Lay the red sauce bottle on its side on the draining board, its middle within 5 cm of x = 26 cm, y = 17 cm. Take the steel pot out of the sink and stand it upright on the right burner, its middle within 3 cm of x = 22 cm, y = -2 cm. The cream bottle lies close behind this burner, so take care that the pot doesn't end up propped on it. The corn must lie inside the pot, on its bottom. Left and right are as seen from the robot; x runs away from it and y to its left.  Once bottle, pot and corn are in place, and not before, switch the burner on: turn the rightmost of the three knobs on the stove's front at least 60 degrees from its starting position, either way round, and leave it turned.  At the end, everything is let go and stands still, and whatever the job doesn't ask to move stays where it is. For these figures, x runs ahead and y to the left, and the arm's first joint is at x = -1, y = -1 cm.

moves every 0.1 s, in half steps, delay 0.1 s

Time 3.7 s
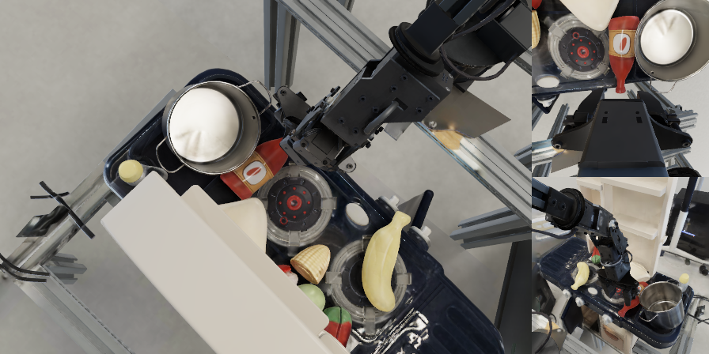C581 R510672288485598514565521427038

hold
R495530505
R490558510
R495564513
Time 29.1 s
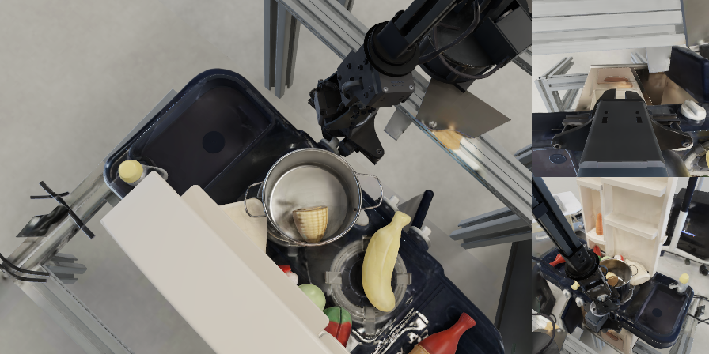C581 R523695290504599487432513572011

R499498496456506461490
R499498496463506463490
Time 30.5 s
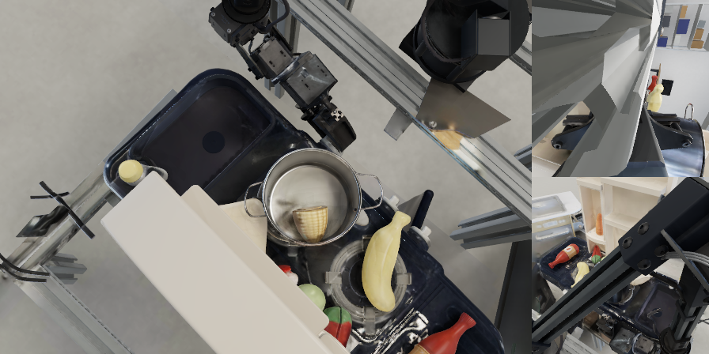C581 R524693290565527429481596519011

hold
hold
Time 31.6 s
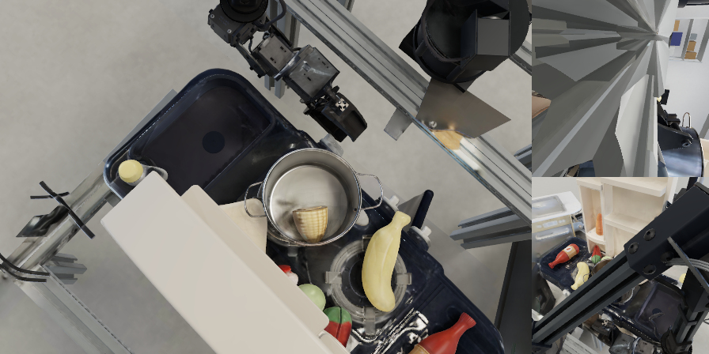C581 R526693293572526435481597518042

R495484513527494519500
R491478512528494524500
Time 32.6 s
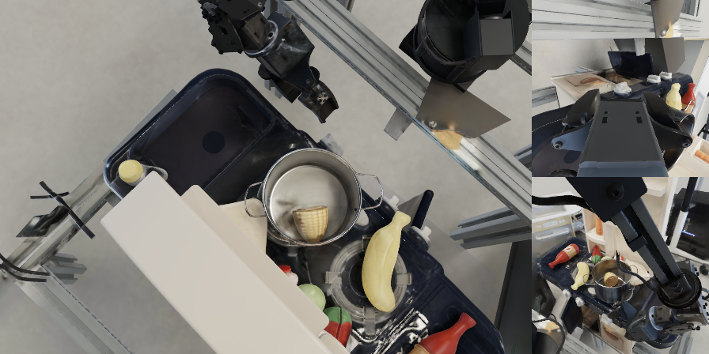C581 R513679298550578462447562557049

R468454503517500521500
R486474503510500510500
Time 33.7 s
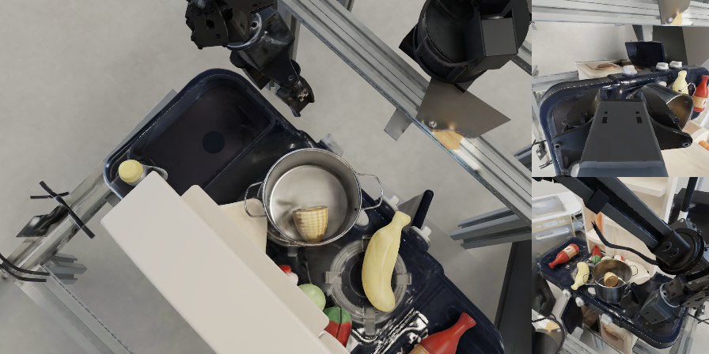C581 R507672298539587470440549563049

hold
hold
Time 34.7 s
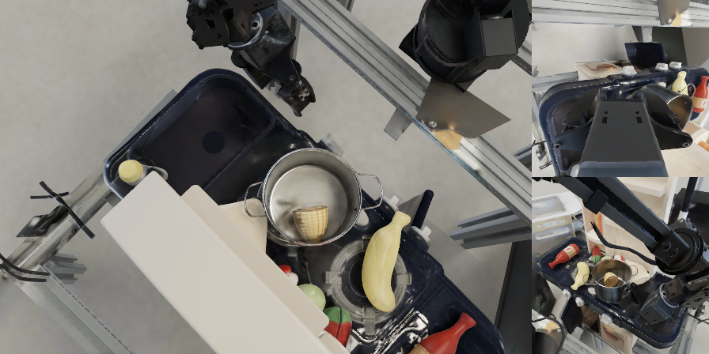C581 R507672298539587470440549563049

done
